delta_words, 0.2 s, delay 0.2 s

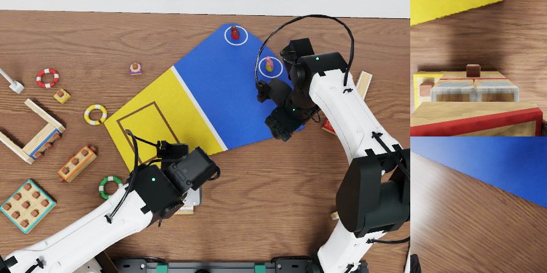R 224 781 329, 0 100 -3, 74 2 67, 79. L -36 774 174, 7 95 30, 100 -8 2, 63. Camera 893, 3 93 36, 100 -3 0

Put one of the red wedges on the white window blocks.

R right 0 tipaway 0 open 1 L down 4 away 2 tipleft 1 close 40
